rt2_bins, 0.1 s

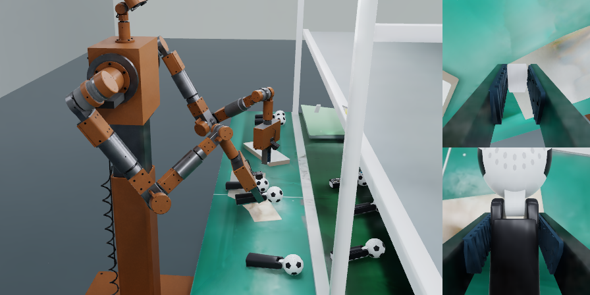R 477 -79 74, 50 9 -86, 18 -98 1, 38. L 495 270 77, 0 0 -100, -44 -90 1, 19. Camera 522 -1775 875, -10 93 -34, 99 11 0

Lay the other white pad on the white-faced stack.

0 123 147 126 128 129 115 255 131 150 127 127 128 131 236
